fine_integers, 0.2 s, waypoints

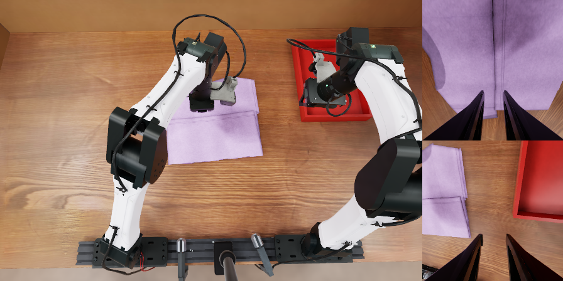R 385 -252 135, 12 20 -97, 2 -98 -20, 28. L 407 47 80, -1 0 -100, -100 -5 1, 27. Camera 62 26 791, 31 -1 -95, -2 -100 0
38517,-25200,13462,-29310,-39,-1831,2805,40724,4707,8002,22763,-21628,-108,2687

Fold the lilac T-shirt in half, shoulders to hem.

38513,-25186,13451,-29322,-60,-1827,2764,39948,5735,5344,22958,-21473,-212,2794
